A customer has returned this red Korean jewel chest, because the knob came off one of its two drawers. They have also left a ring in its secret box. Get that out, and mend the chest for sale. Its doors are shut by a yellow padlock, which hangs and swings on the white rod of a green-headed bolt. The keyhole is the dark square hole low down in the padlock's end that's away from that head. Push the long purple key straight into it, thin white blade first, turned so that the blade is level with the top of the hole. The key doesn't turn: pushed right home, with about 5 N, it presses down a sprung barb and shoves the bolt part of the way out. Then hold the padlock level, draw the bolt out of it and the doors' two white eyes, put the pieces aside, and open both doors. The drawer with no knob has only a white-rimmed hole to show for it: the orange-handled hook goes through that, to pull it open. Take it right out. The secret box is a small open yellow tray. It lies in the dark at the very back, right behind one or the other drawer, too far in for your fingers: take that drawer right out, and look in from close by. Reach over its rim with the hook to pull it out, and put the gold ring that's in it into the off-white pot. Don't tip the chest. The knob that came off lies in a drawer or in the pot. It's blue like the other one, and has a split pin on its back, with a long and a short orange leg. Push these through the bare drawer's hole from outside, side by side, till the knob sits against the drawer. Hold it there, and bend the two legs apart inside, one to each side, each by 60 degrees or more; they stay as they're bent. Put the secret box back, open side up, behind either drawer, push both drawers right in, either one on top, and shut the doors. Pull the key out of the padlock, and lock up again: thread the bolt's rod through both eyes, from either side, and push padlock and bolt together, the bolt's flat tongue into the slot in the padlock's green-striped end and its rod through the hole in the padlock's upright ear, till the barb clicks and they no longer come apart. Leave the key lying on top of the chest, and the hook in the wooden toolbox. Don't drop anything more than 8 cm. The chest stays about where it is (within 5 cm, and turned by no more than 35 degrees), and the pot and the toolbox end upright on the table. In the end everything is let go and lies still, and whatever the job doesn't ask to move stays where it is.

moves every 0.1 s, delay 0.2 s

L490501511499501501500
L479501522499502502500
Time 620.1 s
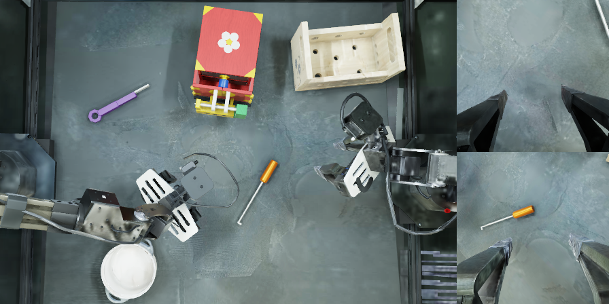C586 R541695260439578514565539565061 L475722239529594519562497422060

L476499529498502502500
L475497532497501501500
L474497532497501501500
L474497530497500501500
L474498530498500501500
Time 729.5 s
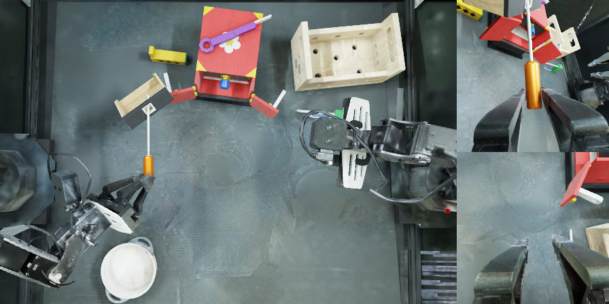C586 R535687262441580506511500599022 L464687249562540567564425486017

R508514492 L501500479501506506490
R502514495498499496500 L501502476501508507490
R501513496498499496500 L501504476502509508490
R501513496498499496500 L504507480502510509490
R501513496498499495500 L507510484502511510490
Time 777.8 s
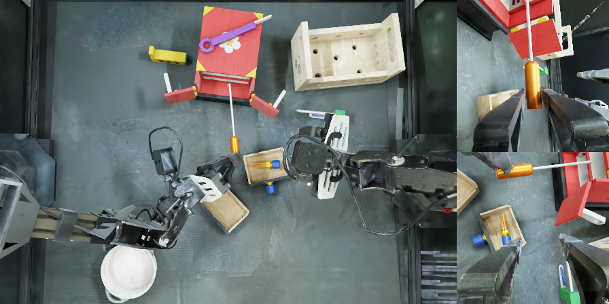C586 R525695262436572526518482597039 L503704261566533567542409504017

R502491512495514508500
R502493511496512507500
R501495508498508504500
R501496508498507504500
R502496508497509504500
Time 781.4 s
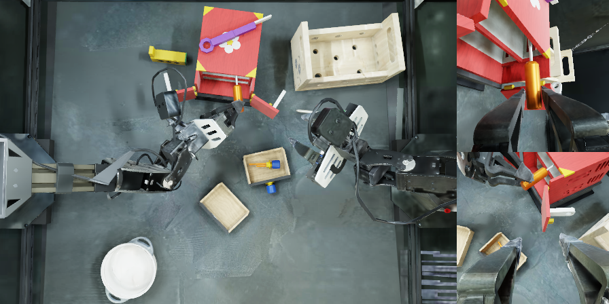C586 R526688270433563540553502585039 L505702286566534567543410504017

L504498499
L504499499
L502500499
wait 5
L500503499
L500506499
L500509500
L499511500
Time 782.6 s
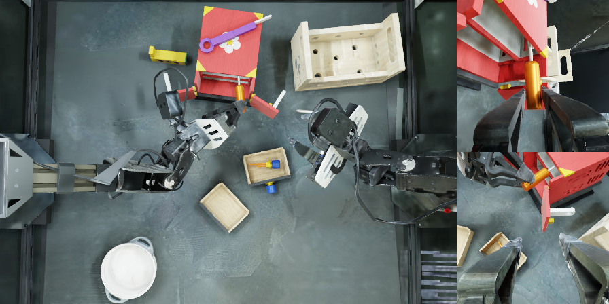C586 R526688270433563540553502585039 L506702286566533567542409504017

L498509500
L498506500
L498504500
L498504500
L498503500
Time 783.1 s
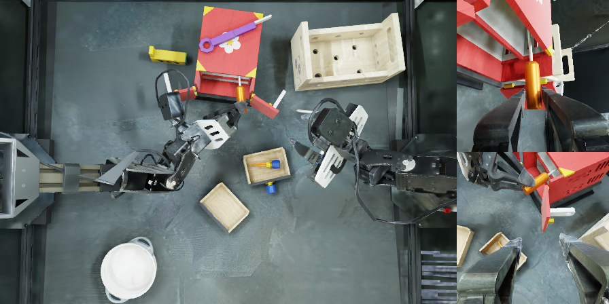C586 R526688270433563540553502585039 L506704286566533567541409504017

L498503500
L498502500
L498502500
L498502500
L498502500
L498502501
L498502500
L498502500
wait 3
L500499495
L499499490
L499499485
L499498482
L498499481
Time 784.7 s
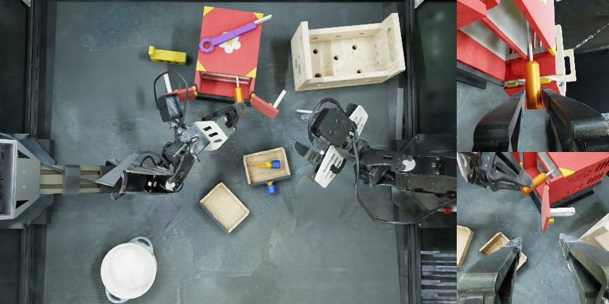C586 R526688270433563540553502585039 L505705285566533568541409505017

L497499480
L497499478
L497498478
L496498478
L496498478
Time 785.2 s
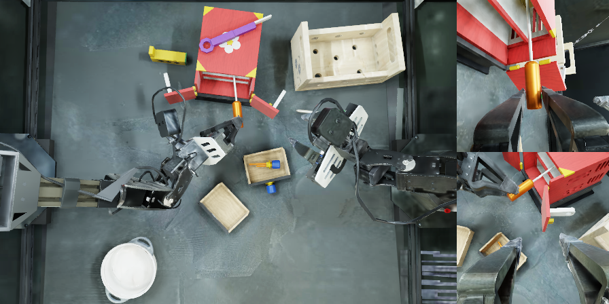C586 R526688270433563540553502585039 L504705278566533568542409504017

L498497485
L498497486
L498497487
L498497485
L499496488
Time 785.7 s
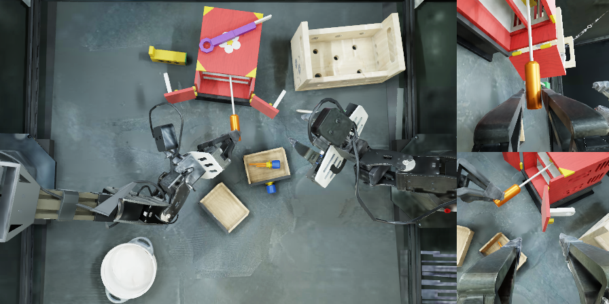C586 R526688270433563540553502585039 L503705272566533568542409504017

L499496490
L499497490
L499496489
L498497488
L498497489
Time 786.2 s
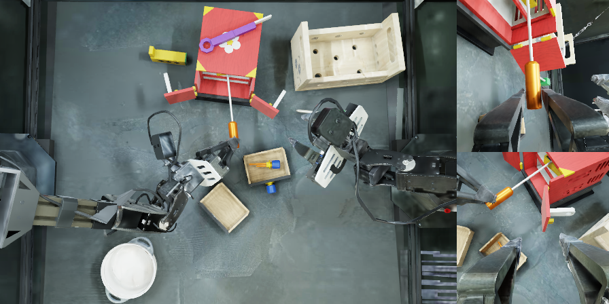C586 R526688270433563540553502585039 L503705268565533568542409504017

L499497491
L500496494
L500497497
L500497497
L500497497
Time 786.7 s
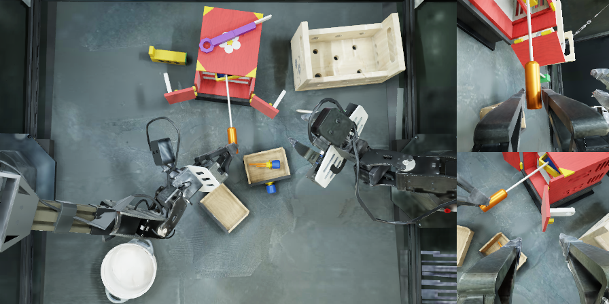C586 R526688270433563540553502585039 L502705266566533568542409504017

L500497497
L500497498
L500498498
hold
hold
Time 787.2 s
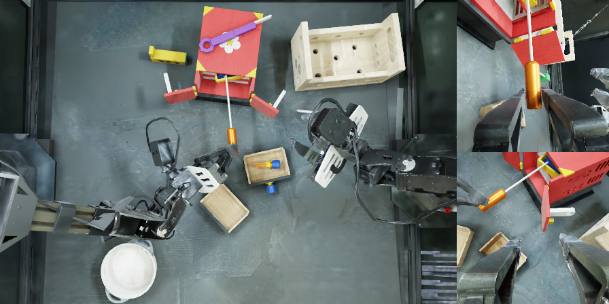C586 R526688270433563540553502585039 L502705265566534567542409504017

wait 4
L500500497
L500500494
L500500492499500499490
L500500491
L500500494
L501500497
hold
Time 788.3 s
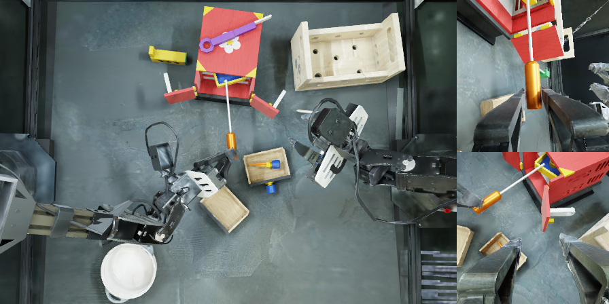C586 R526688270433563540553502585039 L502705263566534567542409504017

hold
L501494502
L501488503
L501488503
L502493503
L502497502
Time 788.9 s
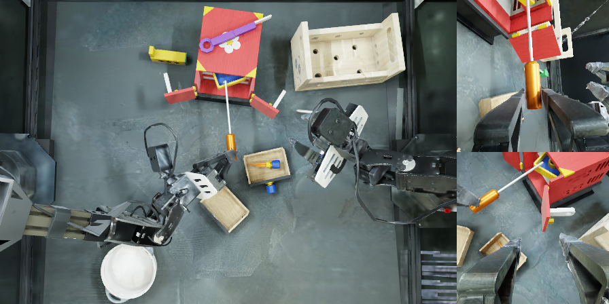C586 R526688270433563540553502585039 L501703262566534567542409504017

L502498502
L502498502
L502498502
L502498502
L502498502
L501499502
L500499502
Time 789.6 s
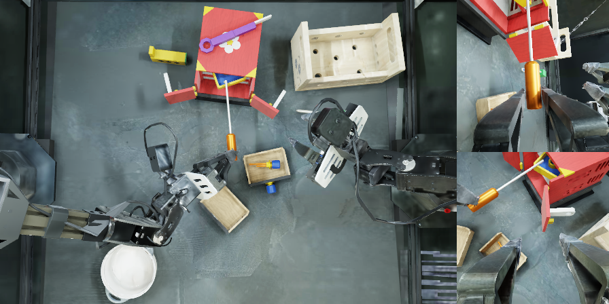C586 R526688270433563540553502585039 L502702262567534567541409504017

hold
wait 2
L499495492
L498492484
L499489475500503499490
L500490468499505499490
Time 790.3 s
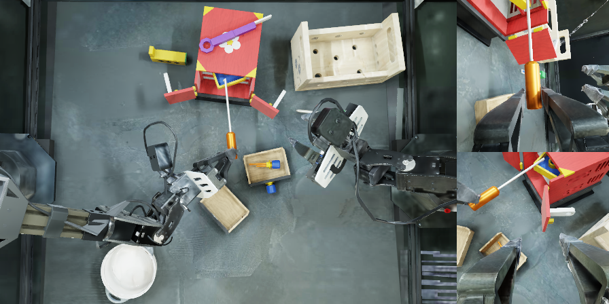C586 R526688270433563540553502585039 L501701262566534568541409505017

L503491470498510498490
L506493475497514498490
L508497478497518499490
L509502480497520500490
L510503481496521501490
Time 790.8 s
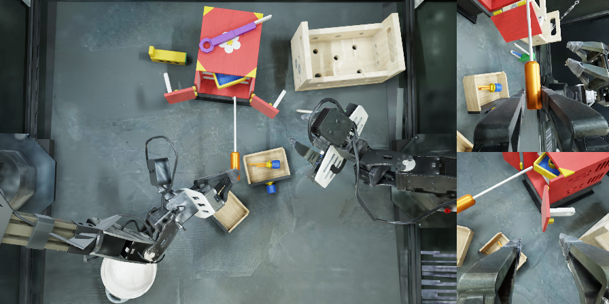C586 R526688270433563540553502585039 L503696251575533558539408502017

L511503484496522502490
L513503482496522503490
L513504481496522504490
L512506480497522506490
L512506479498521506490
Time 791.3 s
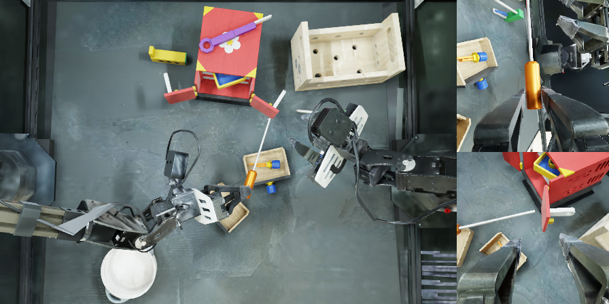C586 R526688270433563540553502585039 L508695243589536529539408495017

L513507480499520508490
L513509479501520509490
L512514481502519511490
L511520481503518513490
L512522481502516516490
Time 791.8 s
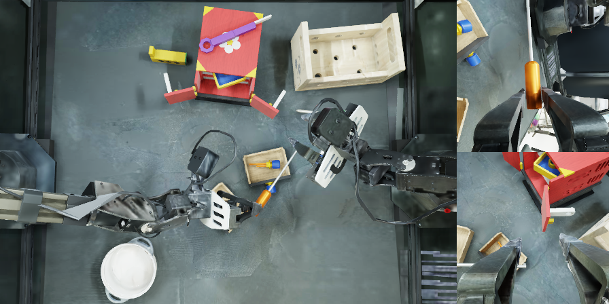C586 R526688270433563540553502585039 L513697234589546501545412483017

L513524479501514518490
L510521481501512515490
L507516489505508511490
L507515489510510510490
L509516485512512511490
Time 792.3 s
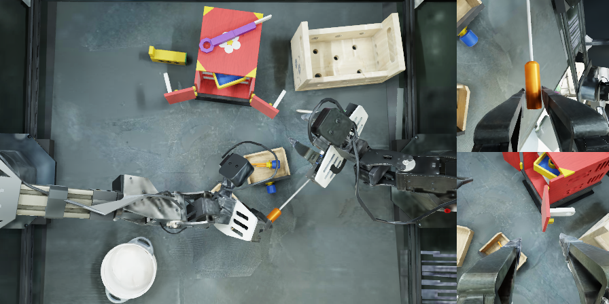C586 R526688270433563540553502585039 L517703226576563483557423471017

L510518482513513512490
L510518479514512512490
L510519478515511512490
R495497502506501495500 L510519478517510511490
R488494504512502490500 L511519478518509510490
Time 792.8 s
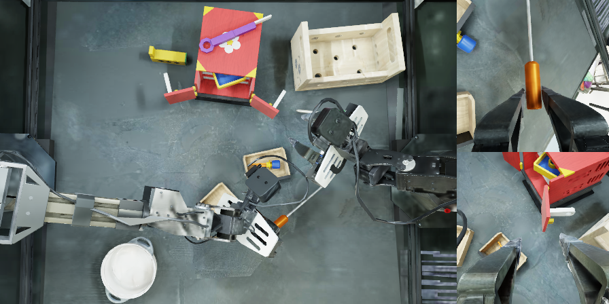C586 R526688270433563540553502585039 L521710222562577486561441448017

R483492504516503487500 L511518479519507509490
R481492503517502487500 L510518480519505508490
R481493503517502487500 L510517481520503506490
R481494504517502487500 L510517481520502505490
R480495504517502487500 L510518482521501503490
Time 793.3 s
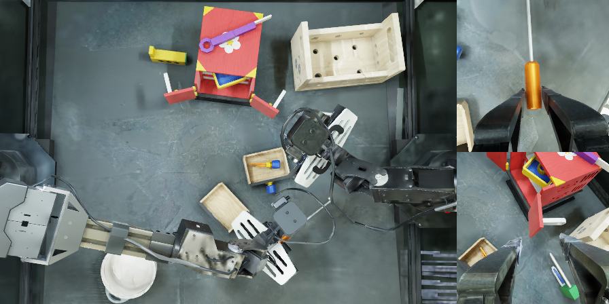C586 R521688273446565554555478580039 L526718214551586503561467428017

R481497503517502487500 L509518483522500502490
R481497503518502488500 L507518483521499500490
R481498503518502488500 L506518485519498499490
R481498504518502487500 L503520489512499499490
R481499503517502487500 L501521494505499499490
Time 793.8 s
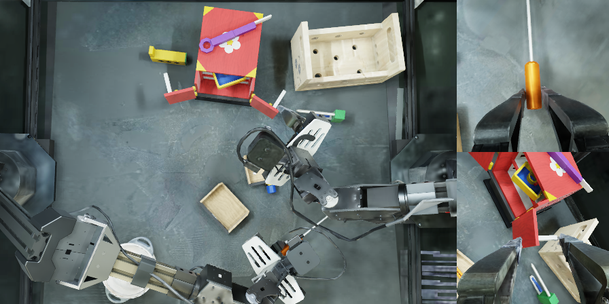C586 R513691275463559572550447569039 L531726209547583530562493421017

R481500503517502488495 L501518497
R481500503517502488495 L501515499
R481501502518502488500 L500509499
R481501503518502488500 L500504498
R481503502518502489500 L500502499
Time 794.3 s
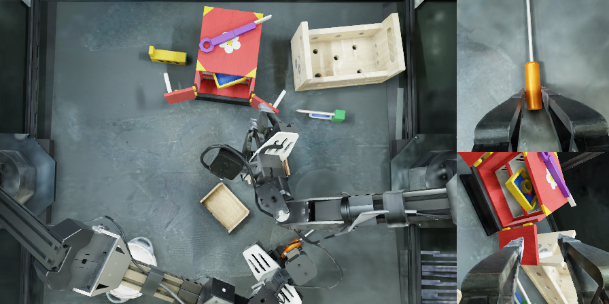C586 R506696278478545587537422550035 L531734207548580536562499421017

R481503502517502489500 L499502499
R481504501517502489500
R481505501518502489500
R481506502518502489500 L499502499
R481507503518502489500 L500501498
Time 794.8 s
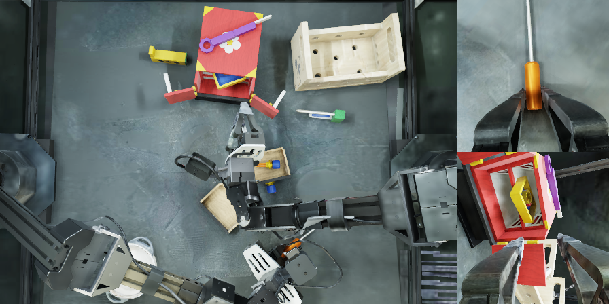C586 R499703282489525596520406527035 L531735207548580536562498421017

R484507506515502491500
R488505509512502494500
R492501510508502497500
R495498511505501500500
R496495510503500501500
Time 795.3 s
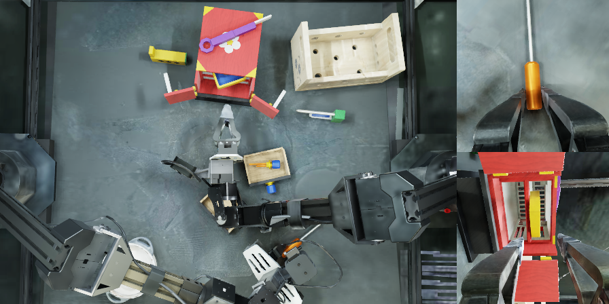C586 R493713285495505600501400505035 L531735207548580536562498422017

R497494509502500502500
R497493509502500503500
R497493508502500503500 L499501499
R497494507502500503500 L499501499
R497493508501500503500
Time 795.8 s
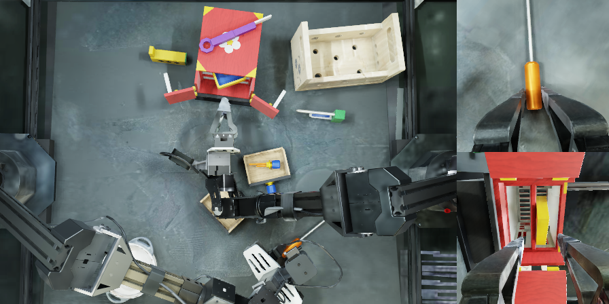C586 R492715288495502600499400502035 L531735207548580536562498422017

R498492505501500503500
R498491503501500503500
R498490501501500504500
R498489500501500504500
R498490500501500504500
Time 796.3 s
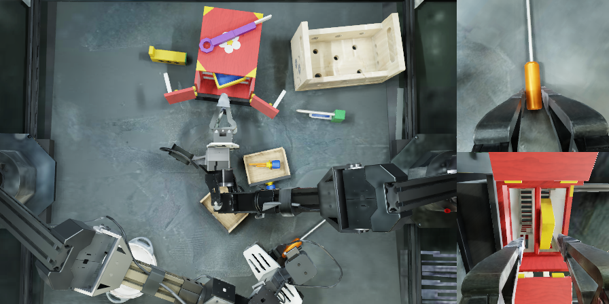C586 R492716291495502600499400502035 L531735207548580536562498422017

R498490500501500504500
R499490500
R499491500
R499493500
R499494500
R500496500
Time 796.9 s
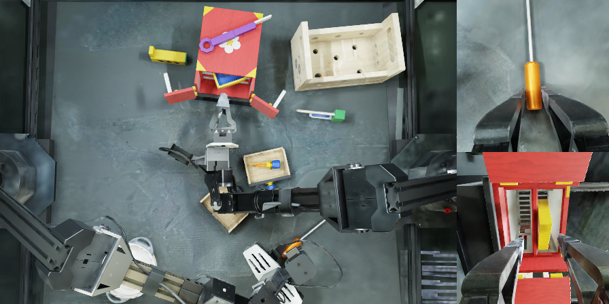C586 R492715291495501600501400501035 L531735207548580536562498422017

R500497500
hold
hold
hold
hold
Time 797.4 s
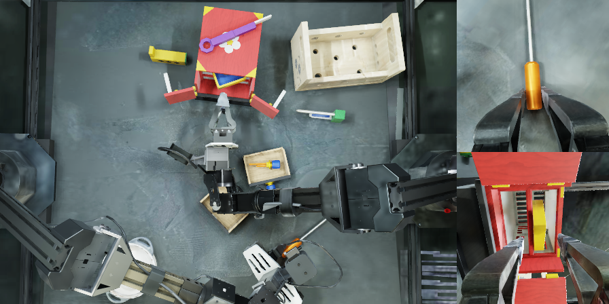C586 R491713291495501600502400501035 L531735207548580536562498422017

L500501500500500500520
L500500500500500500520
L500500500500500500517
L501497501
L501497501
hold
L501498501
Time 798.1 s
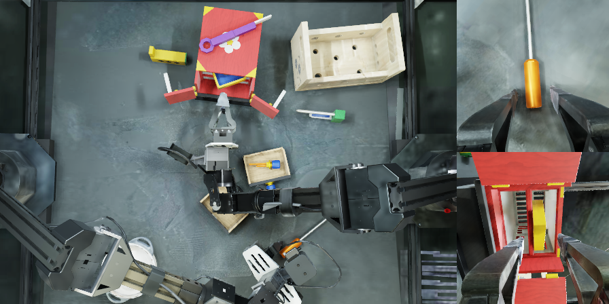C586 R491713291495501600502400501035 L531735206548580536562498422036

L501498501
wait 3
R500499506 L499484500
R500498511 L497469500
R501499510 L498470499
R501499509 L494464497498499500500
R501500507 L489462496498497501500
R501500507 L487460495498497501500
R501500507 L482459495497497501500
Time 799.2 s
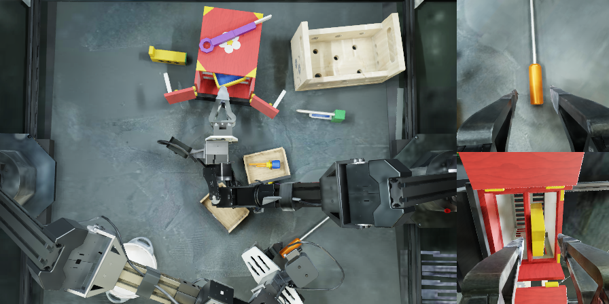C586 R491713294495501600503400501035 L530727207546581537564498423036

R501501507 L479458496496496501500
R501501507 L475459498496495502500
R501501505 L483472499497496502500
R501501503 L481474502497496502500
R502501500 L477472505496495502500
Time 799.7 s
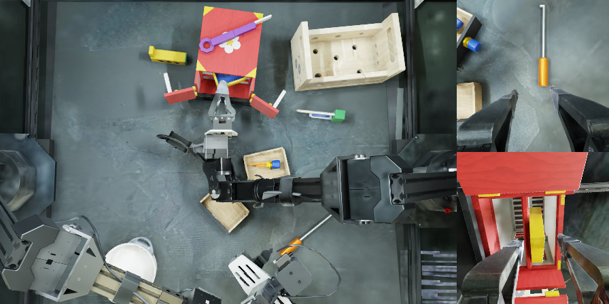C586 R491712297495501600503400501035 L523711206542583537569497428036

R501501500 L473465507495493502500
R501502500 L481473504496495501500
L479477508496495502500
L475477513496493502500
L471472517495492503500
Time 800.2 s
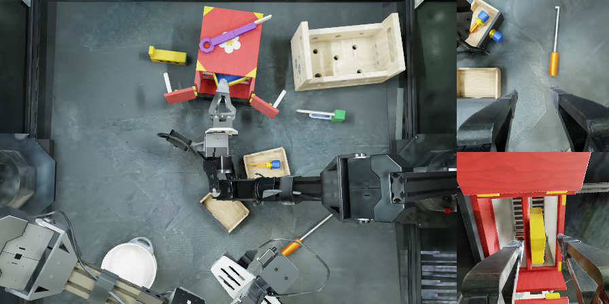C586 R491712297495501600503400501035 L515700208537586535574495433036

L480480513496494502500
L480483518496493502500
L476483522496492503500
L472479526495491503500
L480486521497494503500
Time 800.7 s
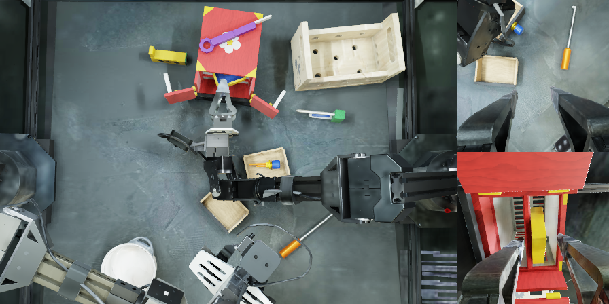C586 R491713297495501600502400501035 L505691213532589533580494440036

L480489522497493503500
L476490525496493503500
L472488531495491503500
L480492524496493503500
L481496525496493503500
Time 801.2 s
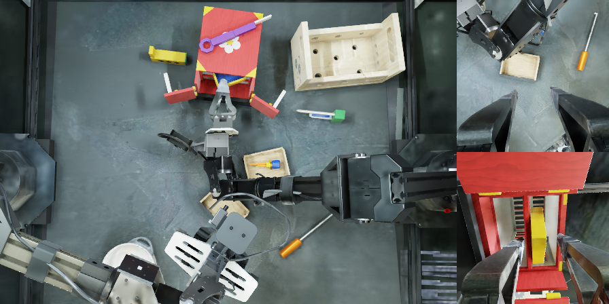C586 R491713297495501600502400501035 L496684223526592531586493449036

L478498528496493504500
L474496534495492504500
L482498526497494503500
L482501526497495503500
L479503528496495504500
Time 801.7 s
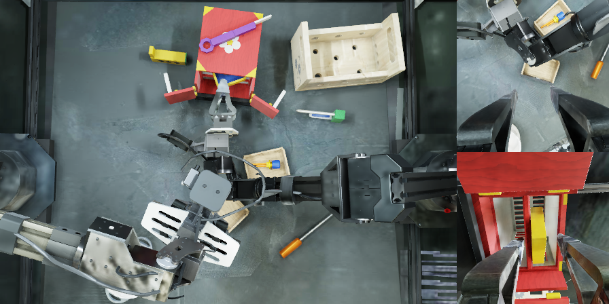C586 R491713297495501600502400501035 L487679236520594527592492461036

L476503535495493504500
L484504527497494503500
R500500500500501500495 L484506526497495503500
R500500500500501500495 L482509528497496504500
L479508536496494504500
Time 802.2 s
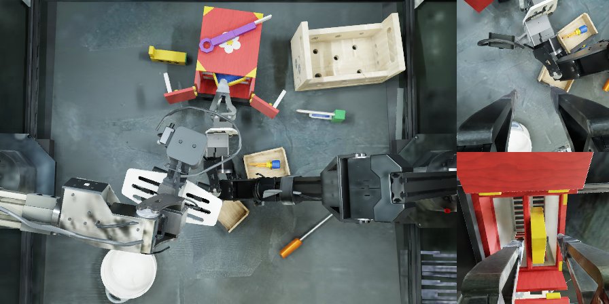C586 R491713297495501600502400501034 L481679247515596525594493468036

L485508528497495503500
R499500500500500500495 L486510527497495503500
R499500500500500500495 L485512529496496503500
L482513536495494504500
L486511527497495503500
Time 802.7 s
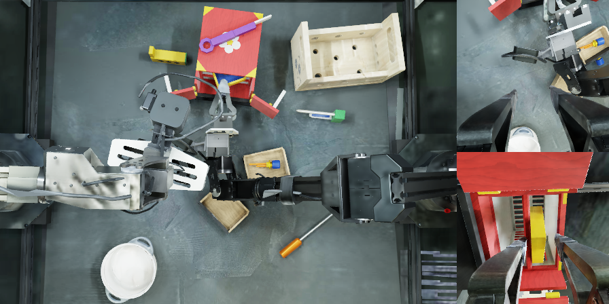C586 R492712297496501600502400501027 L474680259512597522596494474036

R499501500500500500495 L488513526497496503500
R500501500500500500495 L487516528497497503500
L486518534496495503500
L489515527497495503500
L491514521497497503500
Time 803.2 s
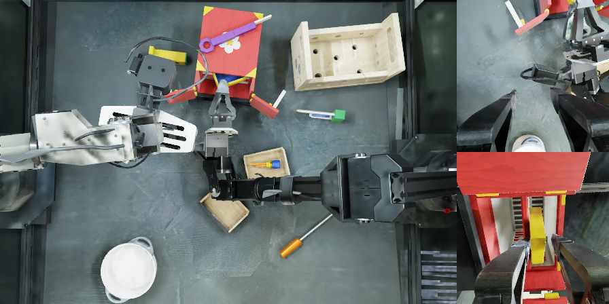C586 R491712297496501600502400501022 L469683272508598518598496481036

L493515517497498503500
L493516517497498503500
L493516515497498503500
L494516512497498503500
L496515510498499503500
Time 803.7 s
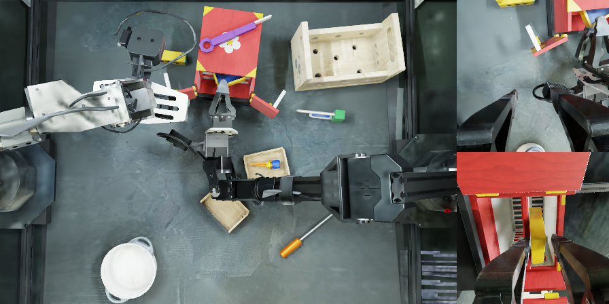C586 R491712297496501600502400501021 L466685282507598517599496486036

L496514508498499503500
L496514508498499503500
L496514508498499504500
L496514508497499503500
L497514506497499503500
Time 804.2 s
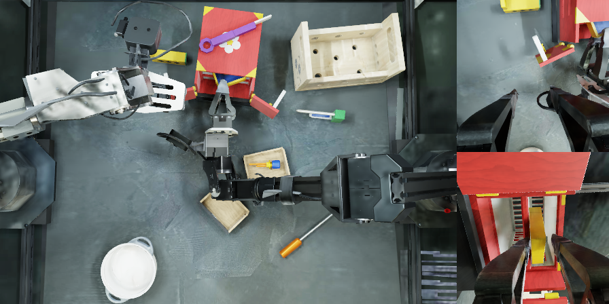C586 R491712297496501600502400501021 L464687286506598516599496488036

L498511503498500503500
L498511501498500503500
L499510500498500503500
L499510500498500503500
L499510500498500503500
R500501500500500499494 L499507500
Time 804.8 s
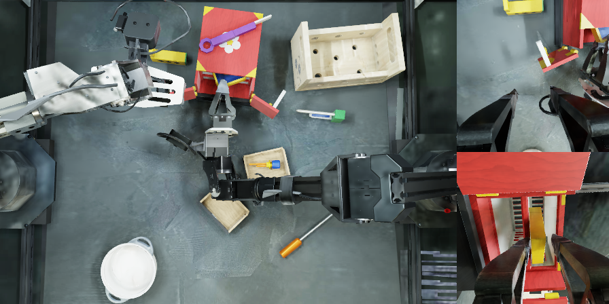C586 R491712297496501600503400501021 L464688288505599515599497488036

R500501500500500499494 L499504501
L499503500
L499502500
hold
hold
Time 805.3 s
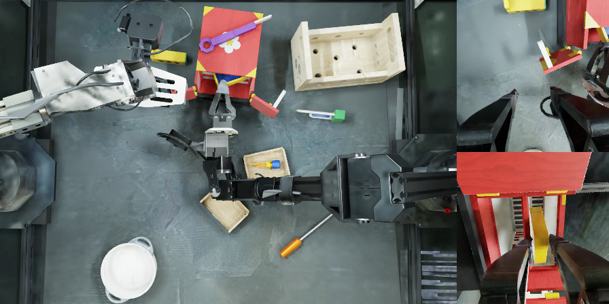C586 R491712297496501600502400501016 L464690288503599514599498488036

hold
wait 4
R500499500500500500493
R500499500500500501493
R500499500500500501495
R500499500500500501495
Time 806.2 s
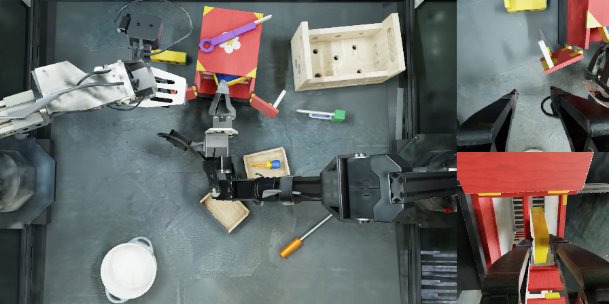C586 R491713297496501600502400501015 L464691288503599514599499488036

R500500500500500500495
R500500500500500500490
hold
hold
hold
hold
